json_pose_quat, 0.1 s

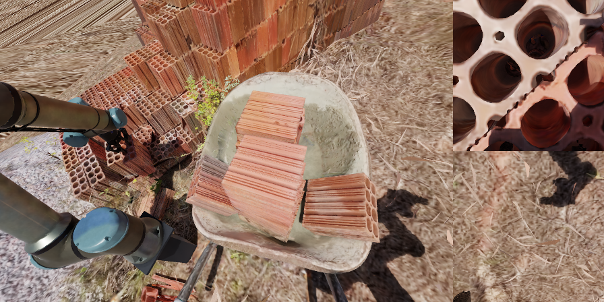R 383 -558 806, 49 2 -87, -1 100 1, 88. L 294 916 390, 3 4 -100, 98 18 3, 42. Camera 119 46 1041, 41 42 -81, 45 -87 -22
{"right": {"position": [0.383, -0.558, 0.806], "rotation": [0.251, -0.005, 0.968, 0.009], "gripper": 0.088}, "left": {"position": [0.294, 0.916, 0.390], "rotation": [0.003, -0.641, -0.767, -0.025], "gripper": 0.042}}

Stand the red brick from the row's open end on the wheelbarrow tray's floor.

{"left": {"position": [0.294, 0.917, 0.380], "rotation": [0.004, -0.641, -0.767, -0.024]}}
